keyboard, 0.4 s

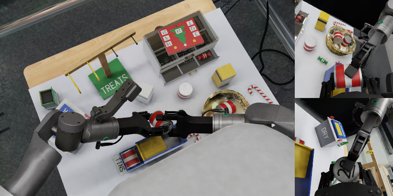R 41 802 147, -96 26 6, -19 -84 51, 48. L 31 801 152, 83 53 19, 50 -53 -68, 52. Camera 1012, 0 96 27, 100 0 0

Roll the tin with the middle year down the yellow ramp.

R> f1 z17 L> x41
